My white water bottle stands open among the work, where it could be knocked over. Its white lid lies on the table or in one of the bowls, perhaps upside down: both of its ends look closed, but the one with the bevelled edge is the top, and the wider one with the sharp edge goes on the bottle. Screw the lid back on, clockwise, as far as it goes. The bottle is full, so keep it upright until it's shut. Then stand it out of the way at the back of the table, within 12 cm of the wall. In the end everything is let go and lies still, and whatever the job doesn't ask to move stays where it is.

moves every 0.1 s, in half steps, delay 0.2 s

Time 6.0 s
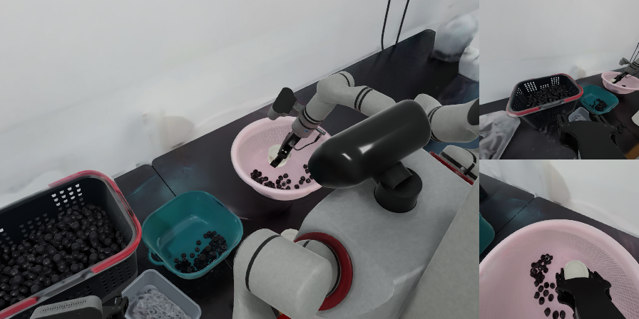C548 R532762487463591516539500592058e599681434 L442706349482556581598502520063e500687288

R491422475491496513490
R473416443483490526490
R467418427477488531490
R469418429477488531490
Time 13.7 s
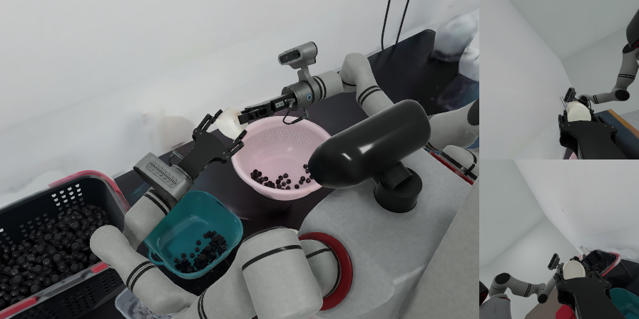C548 R502672429417490444452564560063e593685428 L501673428563478574576538447057e486693329

R507494507 L491502493
R507494505 L493502493
R507494505 L493502493e490496485
R507496505e514492514 L491502493e488494485
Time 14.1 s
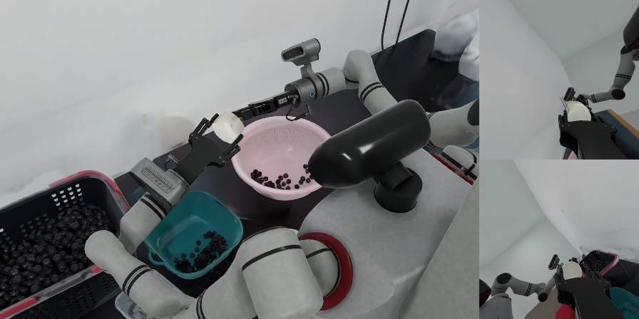C548 R503672431417491445452564560063e594684430 L500674426563478574576538447057e485693328

R507494507e514492514 L491504495
R505498507 L494502497
hold
hold
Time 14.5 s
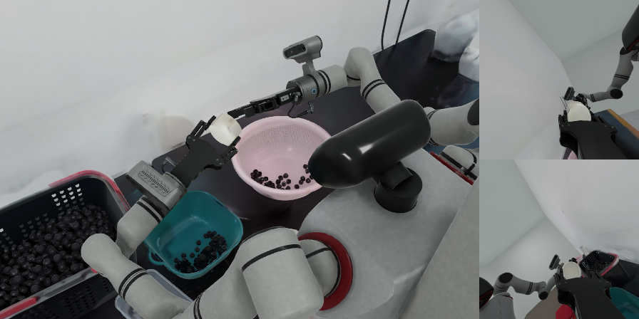C548 R504671432418490444452564560063e595683432 L499674424563478574576538447057e483692326

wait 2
R504512500506500499500e506500501
R514546498520502496500e522508499
R530592494539504489500e543518493
R547634488553502486500e561526487
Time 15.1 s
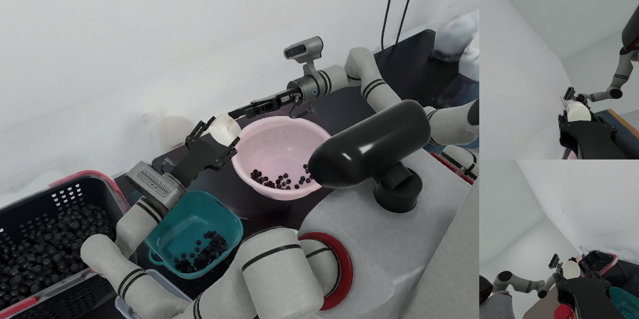C548 R505673432418493444452561563063e597683431 L498674424563478574576538447057e483692326

R566660476560496483500e574528479
R584670460564486482500e585528470
R598664442563478485500e588524463
R604650427555472487500e585520456
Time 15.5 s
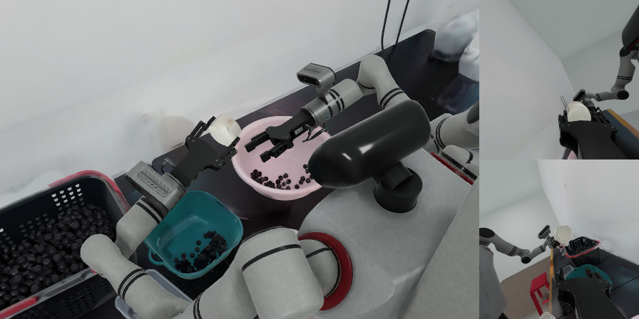C548 R516701427420523445454535582063e609688428 L498674424563478574576538447057e483692326

R603628415545468493500e579514454
R589596417536468496500e566508458
R568564432524474499500e548504466
R541536457514484500500e530502478
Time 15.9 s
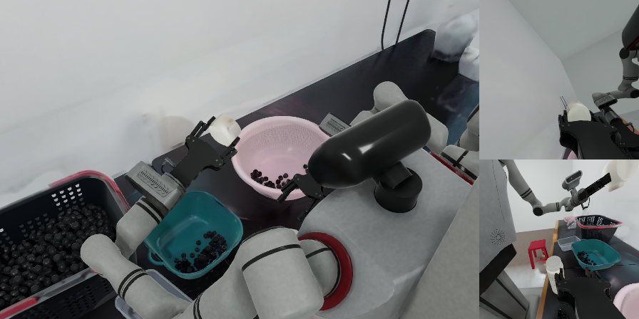C548 R536730411434549443437506578063e625692420 L498674424563478574576538447057e483692326

R518516484504494500500e513500490
R504504498
hold
hold
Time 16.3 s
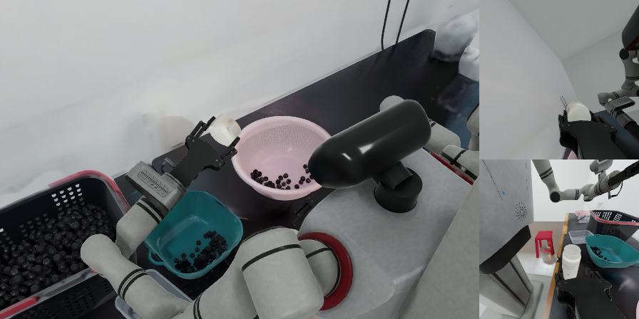C548 R543736403440554441430500571063e631692416 L498674424563478574576538447057e483692326

hold
L512500503503502506490e498500502
L543502505506512517490e492494515
L587504506512526533490e484488532
L627508499520538550490e478478549
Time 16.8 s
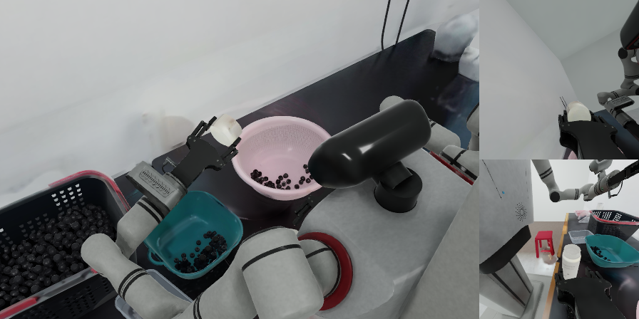C548 R543736403440554441430500571063e631692416 L500674425565479573574541446057e483692327

L650520488528548563490e473470562
L658536471535558574490e470460574
L653554450544568581490e474448584
L633572434552576584490e478438589
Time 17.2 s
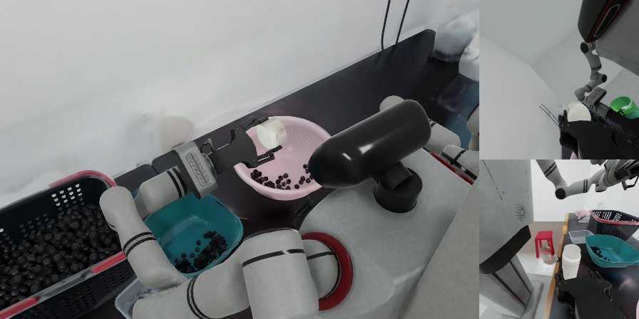C548 R543736403440554441430500571063e631692416 L526678423587499549534573440057e478687337

L598590426556580586490e487430592
L556598427560586586490e497422591
L515598436560590584490e504414588
L476590454558590582490e514412581
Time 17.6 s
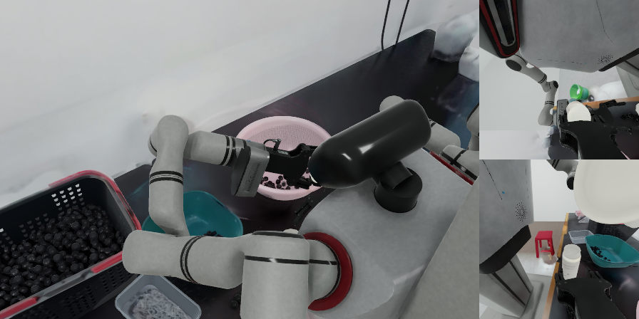C548 R543736403440554441430500571063e631692416 L551694409589545506457587478057e475674355

L449574476553588576490e523412572
L429554498547582571490e527414561
L421532515540576564490e530420551
L424512525533566557490e531430539
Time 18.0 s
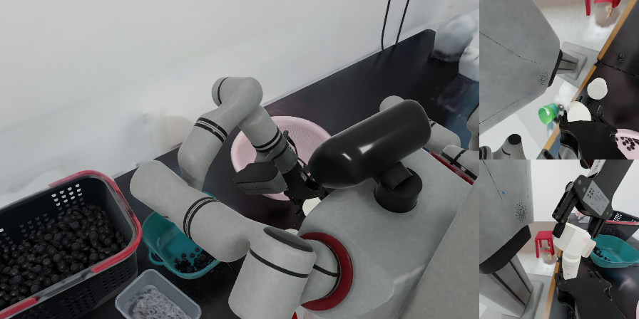C548 R543736403440554441430500571063e631692416 L545712401546588488426546549057e477657371

L433500530528554547490e528442529
L451494528520540534490e520456518
L470494520511522521490e513474511
L489496509505508507490e507490505
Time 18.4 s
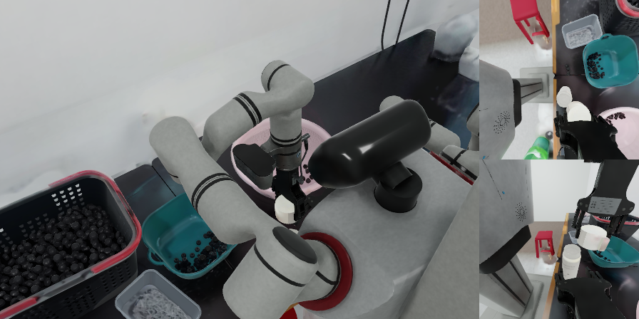C548 R543736403440554441430500571063e631692416 L530715405507600497447506585057e483644378

hold
hold
hold
hold
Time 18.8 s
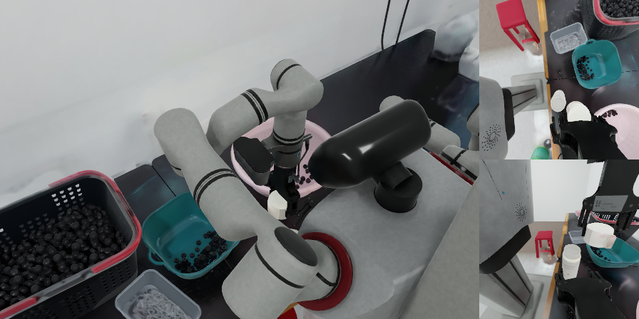C548 R543736403440554441430500571063e631692416 L528714407500600500453500588057e484641379

R491506495
R483512490
R480516486
R480516484
R480516484
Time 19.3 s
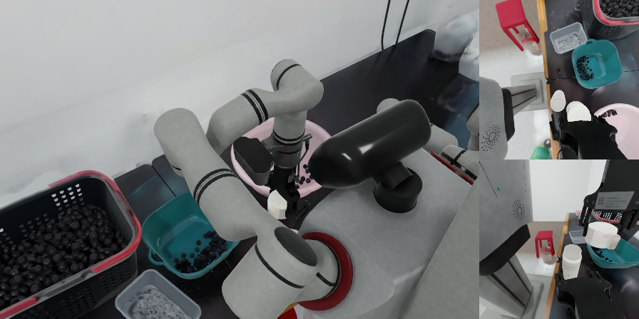C548 R541738402441554441429500571063e630693415 L528714407500600500453500588057e484641379

R480516484
R482516484
R482516484
R482514484
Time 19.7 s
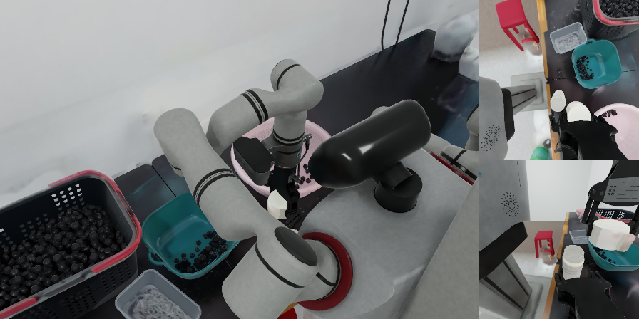C548 R538741398441554441429500571063e627694413 L528714407500600500453500588057e484641379

R484514484
R486512488e504498502
R489512491e507496507
R494508497
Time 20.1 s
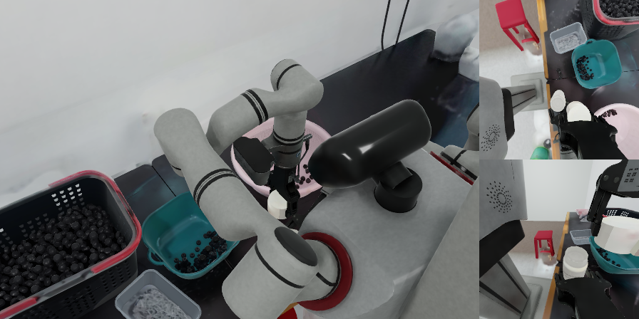C548 R534744395441554440429500571063e625696412 L528714407500600500453500588057e484641379

R496504498
R496502500500502500480
R498502500500502500480
R498502500500500500484
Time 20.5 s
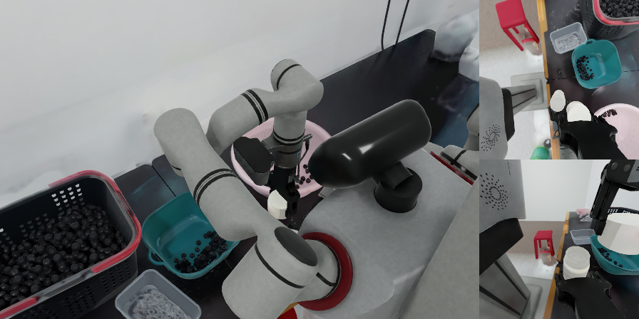C548 R533745394440554441429500571061e626695413 L528714407500600500453500588057e484641379

R500502500500500500484
R500500500500502500484
R500490500
R500478500
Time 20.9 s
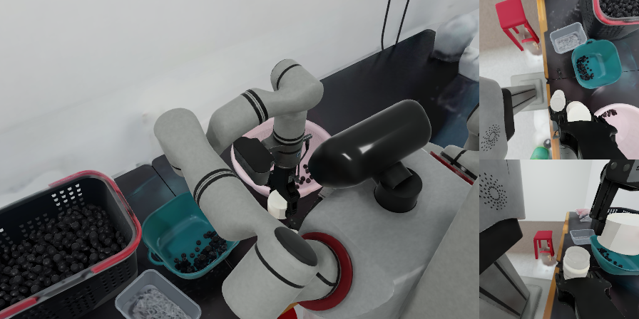C548 R533745394440554441430500571060e626695413 L528714407500600500453500588057e484641379

R498480500e508494513
R496490500e505494509
R496496500
R496494498
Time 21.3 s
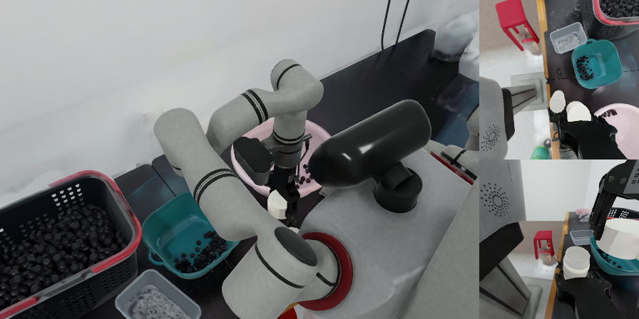C548 R534743394440555441430500571060e627695413 L528714407500600500453500588057e484641379

R496494498
R496494500
R496494500
R496494498
R493494505
R491496509
R491494509
R491494509
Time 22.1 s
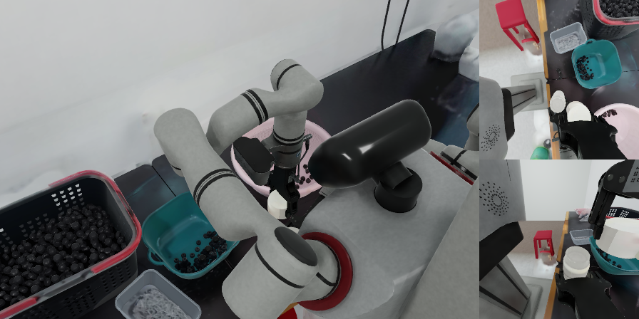C548 R533743394441555441430500571060e627694414 L528714407500600500453500588057e484641379

R491492511
R491492513
R489492511
R489494513
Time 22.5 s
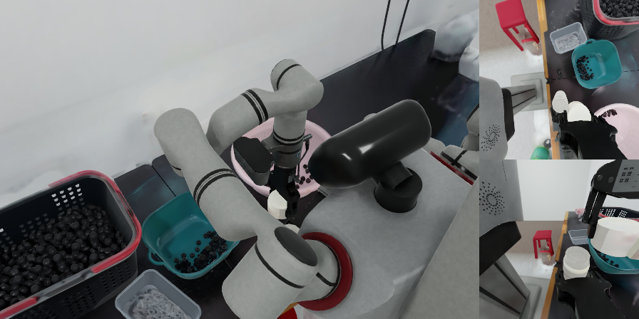C548 R532743396440555441430500571060e626694416 L528714407500600500453500588057e484641379

R489494511e496492519
R491494513e496492519
R491494513
R489494513
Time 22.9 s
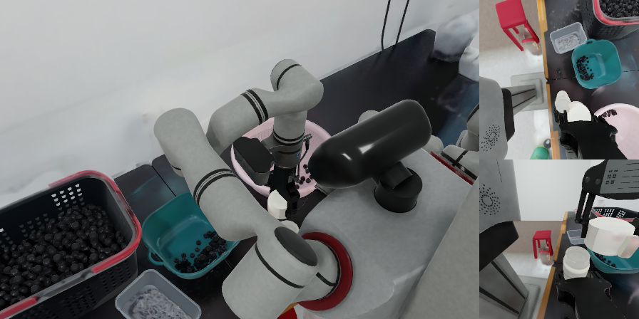C548 R531743399440555441430500571060e625693418 L528714407500600500453500588057e484641379

R489494511
R489494513
R491494511
R489494511
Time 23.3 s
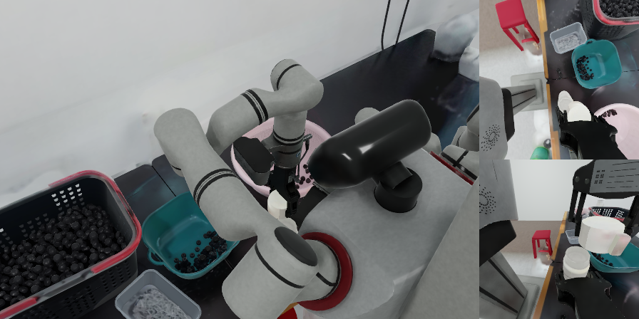C548 R530743401441555441430500571060e623692420 L528714407500600500453500588057e484641379

R489494513
R489494513
R491496511
R491498511
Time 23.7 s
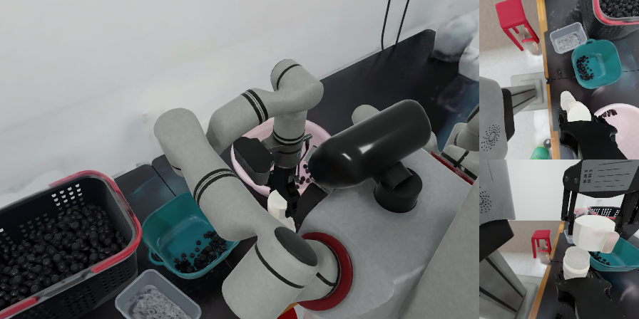C548 R529744404440555441430500571060e622691422 L528714407500600500453500588057e484641379

R491496509
R491496507
R491498507
R492498503
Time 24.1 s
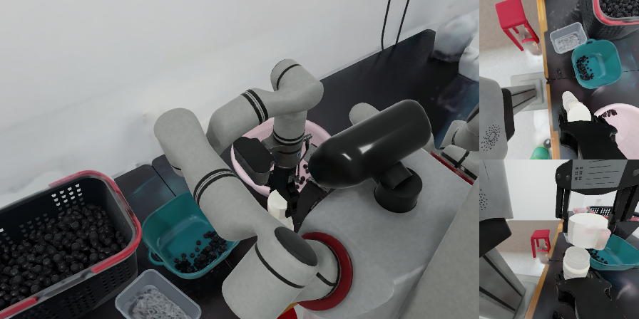C548 R528744406441555441430500571060e620691423 L528714407500600500453500588057e484641379

R494496499
R494498499
R494500499
R496500500
